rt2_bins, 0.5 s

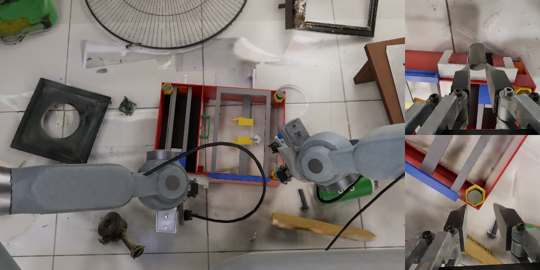R 330 -142 145, 13 6 -99, 49 -87 1, 30. L 290 106 134, 14 -9 -99, 5 99 -9, 17. Camera 105 62 1183, 30 -1 -96, -2 -100 0

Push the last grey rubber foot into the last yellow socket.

0 128 128 128 128 128 128 178 163 159 135 134 59 104 255
